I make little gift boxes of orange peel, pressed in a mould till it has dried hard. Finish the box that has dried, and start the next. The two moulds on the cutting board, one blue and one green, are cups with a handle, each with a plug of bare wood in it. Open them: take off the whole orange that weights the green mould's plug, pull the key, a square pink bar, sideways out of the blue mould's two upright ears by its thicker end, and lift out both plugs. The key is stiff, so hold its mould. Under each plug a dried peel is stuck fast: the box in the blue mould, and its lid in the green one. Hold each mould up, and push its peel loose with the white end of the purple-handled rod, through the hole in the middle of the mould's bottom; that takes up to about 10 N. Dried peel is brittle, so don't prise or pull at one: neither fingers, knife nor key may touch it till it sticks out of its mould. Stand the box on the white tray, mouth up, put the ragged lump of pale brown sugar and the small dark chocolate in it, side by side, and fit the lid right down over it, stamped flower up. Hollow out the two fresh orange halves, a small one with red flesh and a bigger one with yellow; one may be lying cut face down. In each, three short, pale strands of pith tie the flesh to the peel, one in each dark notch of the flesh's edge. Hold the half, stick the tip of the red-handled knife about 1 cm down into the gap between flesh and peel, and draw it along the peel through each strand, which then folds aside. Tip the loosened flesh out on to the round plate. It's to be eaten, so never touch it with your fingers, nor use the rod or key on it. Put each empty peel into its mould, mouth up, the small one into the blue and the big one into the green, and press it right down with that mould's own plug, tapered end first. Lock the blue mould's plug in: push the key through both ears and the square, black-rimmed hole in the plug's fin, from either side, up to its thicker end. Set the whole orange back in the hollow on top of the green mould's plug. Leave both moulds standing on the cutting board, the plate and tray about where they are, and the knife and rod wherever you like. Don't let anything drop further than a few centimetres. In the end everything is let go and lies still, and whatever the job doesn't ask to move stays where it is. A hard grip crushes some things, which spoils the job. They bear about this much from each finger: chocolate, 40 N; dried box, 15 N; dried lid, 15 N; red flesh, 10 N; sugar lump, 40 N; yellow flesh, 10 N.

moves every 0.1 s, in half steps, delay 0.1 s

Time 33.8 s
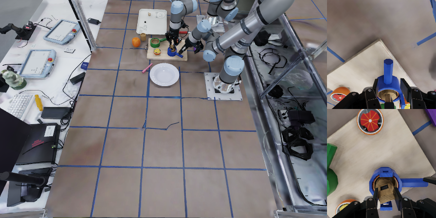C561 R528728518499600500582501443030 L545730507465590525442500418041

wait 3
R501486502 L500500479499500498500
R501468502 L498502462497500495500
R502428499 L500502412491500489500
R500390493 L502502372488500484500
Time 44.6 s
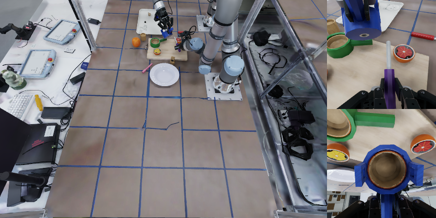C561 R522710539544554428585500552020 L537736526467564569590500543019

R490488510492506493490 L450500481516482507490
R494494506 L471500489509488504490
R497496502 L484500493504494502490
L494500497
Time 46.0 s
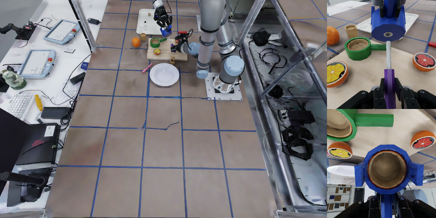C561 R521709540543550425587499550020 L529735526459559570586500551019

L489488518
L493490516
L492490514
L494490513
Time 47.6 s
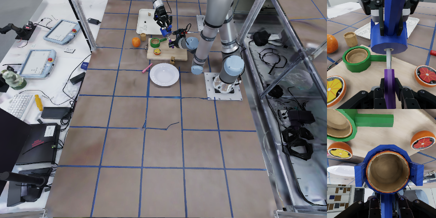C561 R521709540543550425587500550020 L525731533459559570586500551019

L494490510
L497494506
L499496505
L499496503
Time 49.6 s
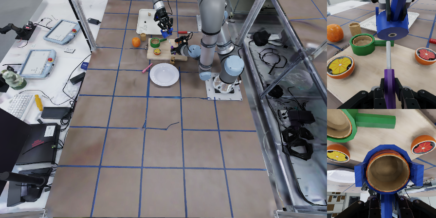C561 R524714536544564437583500556020 L528734518459559570586500550019

R558588401575460565490 L406396437
R563592394578458570479 L404386431
R555586396571460574479 L425396411
R553582400566462573479 L444402396
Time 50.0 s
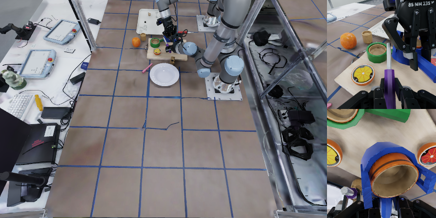C561 R531725524532590469571499570022 L517722511459559570586500550019

R546570411554468566490 L479422380
R541560423545472557490 L509438368
R531554442532478544490 L539460357
R522554457524484533490 L564476352
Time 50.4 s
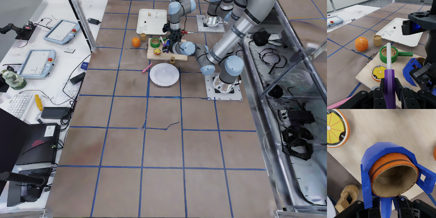C561 R537734514509599493561500579022 L514713496459559570586500550019

R512550472514490520490 L580488347
R507550484507494512490 L591496346
R505538493504498507490 L589498358
R502526496 L585500372
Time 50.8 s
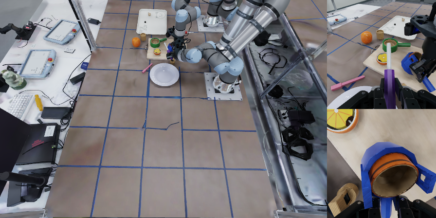C561 R538739511501600499557500582022 L523712477459559569586500550019

R502514499501500502519 L568498398
R502508499500500500519 L554496422
R502504499500500500519 L534496450
R502502499500500500519 L520498470
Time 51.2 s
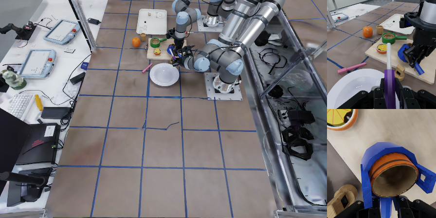C561 R538741511500600499557501582027 L531711465459559570586500550019

R503502501500500500513 L512498484
L505500493
L502500496
hold
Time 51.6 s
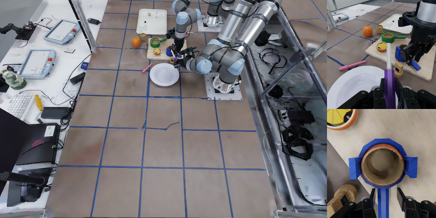C561 R538741511500600499557501582040 L533711463459559570586500550019

hold
R500482500
R500464500
R498440501500494500532
R496420500500488500532
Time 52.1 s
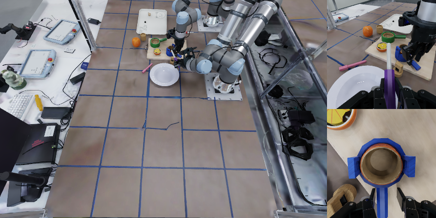C561 R539739511500600500557500582040 L533711463459559570586500550019

R492420502500472500532
R488426507500458500532
R483432510500432500518
R478438513500412500500
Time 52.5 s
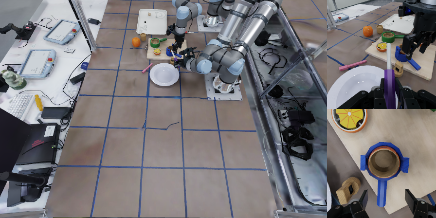C561 R538730511500600500546500589072 L533711463459559570586500550019

R472444516500396500500
R472448519500384500500
R470456520501378502500
R468462521501374502500
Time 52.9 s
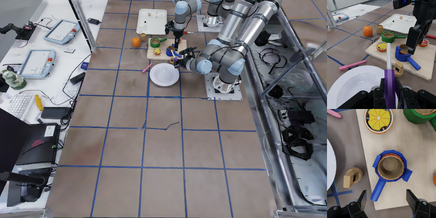C561 R535724513501600500504500600072 L533711463459559570586500550019

R468470521499372503500
R466478522498372501500
R468486521500378500500
R470490520500384500500
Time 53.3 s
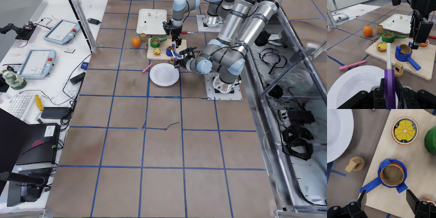C561 R531721516500600500452500588072 L533711463459559570586500550019

R476494514500404500500
R481496511500422500500
R486498508500448500500
R491500505500470500500
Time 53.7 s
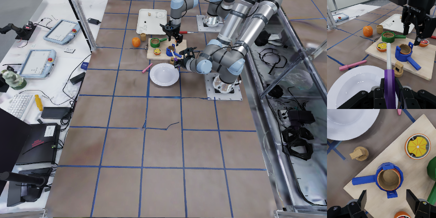C561 R529720518500600500422500563072 L533711463459559570586500550019

R495500503500484500500
R496500500500492500500
hold
hold
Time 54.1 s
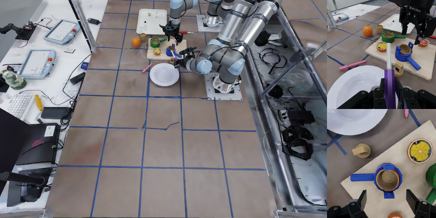C561 R528720518500600500418500557072 L533711463459559570586500550019

hold
R497502499503490501500
R497508499506478503500
R496516498516456507500
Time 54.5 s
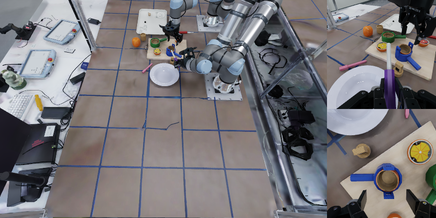C561 R528721518500600501417499556072 L533711463459559570586500550019

R497524495522434510500
R493530492525420515500
R492532491527414519500
R493532492524422518500
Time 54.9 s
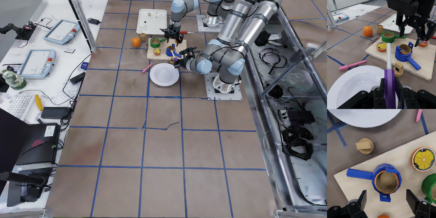C561 R527724517493599509405491530072 L533711463459559570586500550019

R494532494519432517500
R495538499514452513500
R492544502509468508500
R493546504505482504500
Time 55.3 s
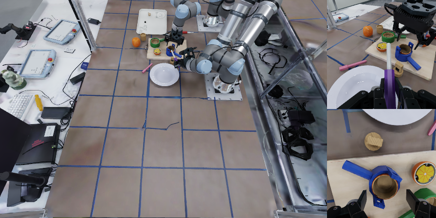C561 R526728517484598513402483504072 L533711463459559570586500550019

R493544504504490502500
R496534505
R498522504
R499514503
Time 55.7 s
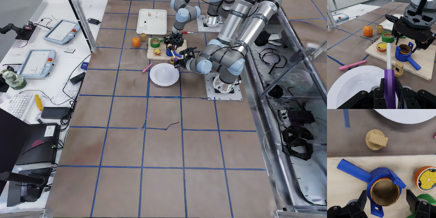C561 R525732517482597514402482499072 L533711463459559570586500550019

R499508503
R501504502500500500486
R501502502500500500485
R501502502500500500486
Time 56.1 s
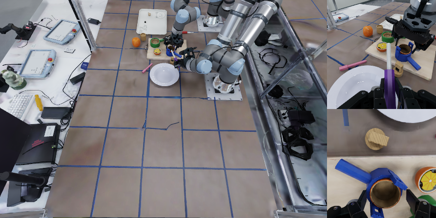C561 R525733517482597514402482499072 L533711463459559570586500550019

hold
hold
hold
hold
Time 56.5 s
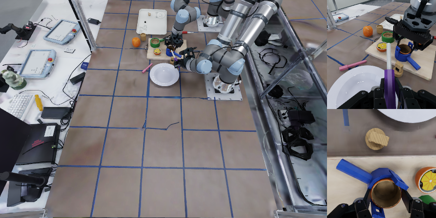C561 R525733517482597514402482499058 L533711463459559570586500550019

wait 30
R501482502
R501462502
R501448502
R500436500
R500450500
R500464500
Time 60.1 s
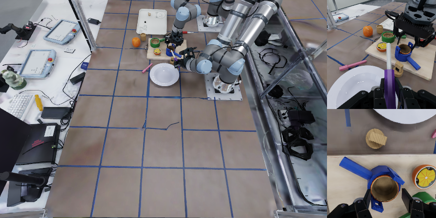C561 R525727517482597514402482499058 L533711463459559570586500550019

R500478500
R500486500
R500492500
R500494500
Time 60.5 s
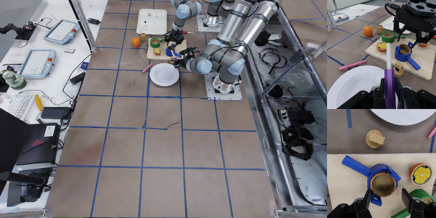C561 R525725517482597514402482499058 L533711463459559570586500550019

hold
hold
hold
hold
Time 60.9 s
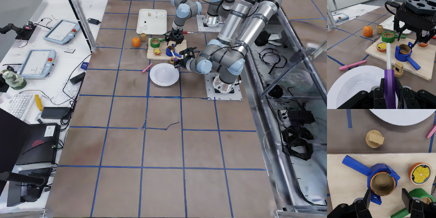C561 R525724517482597514402482499058 L533711463459559570586500550019

hold
R500498500495512496514
R500496500493524492514
R498488501485550486514
R498482501480570482514
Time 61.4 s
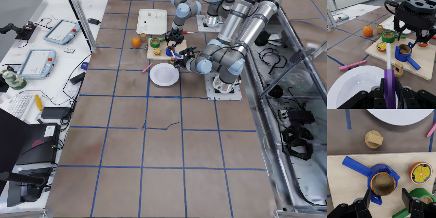C561 R525724517485598513401484506070 L533711463459559570586500550019

R498478501475584480500
R498476501473588481500
R498478501475576485500
R498482501479564487500
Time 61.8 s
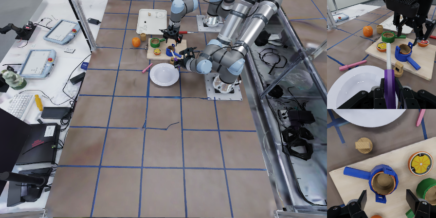C561 R525722518496600506408494540072 L533711463459559570586500550019

R498488501486542492500
R501494502493526495500
R501498502496514498500
R501500502497508499500
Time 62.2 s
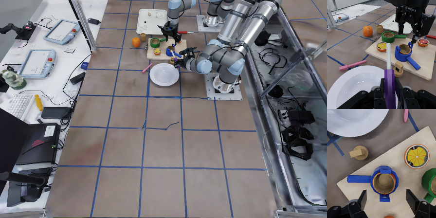C561 R525720518499600501416499555072 L533711463459559570586500550019

hold
hold
hold
hold
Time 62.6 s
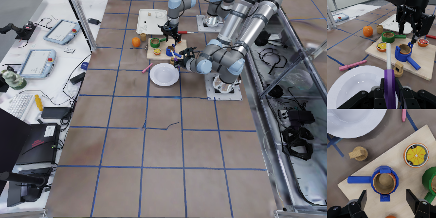C561 R525720518499600500417499556072 L533711463459559570586500550019

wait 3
R502506499506490503500
R502512496510482506500
R504524495520466514500
R507536492526454522500
R505542493526452524500
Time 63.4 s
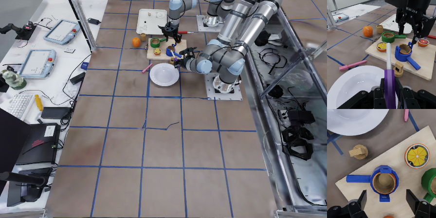C561 R525722517495600504413494549072 L533711463459559570586500550019

R506544494526454524500
R502548496518466519500
R500552500513476514500
R497552502507486508500
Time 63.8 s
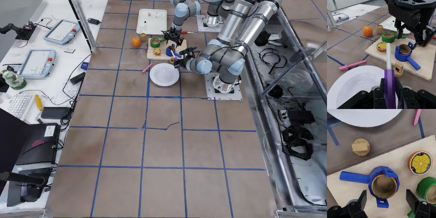C561 R526727517484598512407481532072 L533711463459559570586500550019

R495550503505492504500
R495538503
R497526502
R498516501
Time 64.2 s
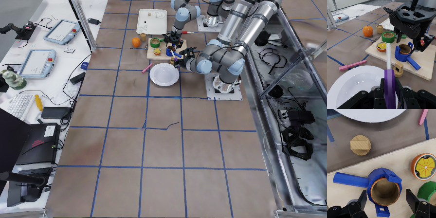C561 R525732517482598513407479529072 L533711463459559570586500550019

R501510502
R501506502500500500486
R503502501500500500486
R502500499500500500486
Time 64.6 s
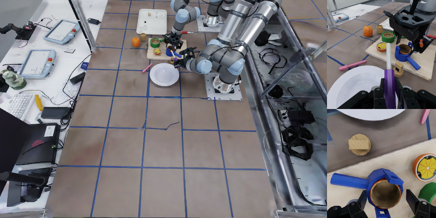C561 R525733517482597513406479528072 L533711463459559570586500550019

hold
R503494501
R506490503
R506490503
